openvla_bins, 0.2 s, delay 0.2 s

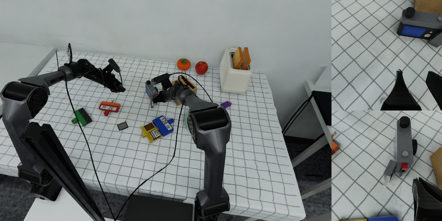R -19 -69 917, -33 2 94, 87 -39 31, 0. L -221 -117 925, 52 25 82, 55 64 -54, 39. Camera 766, 1 -62 -78

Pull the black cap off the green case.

128 128 128 128 128 128 0 111 139 125 126 123 128 97
